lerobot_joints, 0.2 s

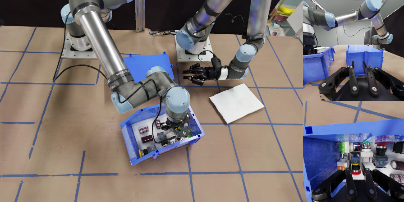R joints 121 -42 65 -114 -82 12, 591 171 57, -4 15 -99, 33 -93 -15, 37. L joints -43 -109 -136 -109 46 176, 318 244 113, 3 -100 -6, -100 -3 0, 32. Camera 870 12 807, -49 6 -87, 2 100 6
{"right_j1.pos": 120.7, "right_j2.pos": -42.3, "right_j3.pos": 64.8, "right_j4.pos": -114.2, "right_j5.pos": -82.1, "right_j6.pos": 12.0, "right_grip.pos": 43, "left_j1.pos": -42.7, "left_j2.pos": -108.8, "left_j3.pos": -136.2, "left_j4.pos": -108.6, "left_j5.pos": 45.9, "left_j6.pos": 175.8, "left_grip.pos": 36}

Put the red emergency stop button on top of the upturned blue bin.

{"right_j1.pos": 120.8, "right_j2.pos": -42.0, "right_j3.pos": 64.5, "right_j4.pos": -114.1, "right_j5.pos": -81.7, "right_j6.pos": 12.1, "right_grip.pos": 15, "left_j1.pos": -42.7, "left_j2.pos": -108.8, "left_j3.pos": -136.2, "left_j4.pos": -108.6, "left_j5.pos": 45.9, "left_j6.pos": 175.8, "left_grip.pos": 36}
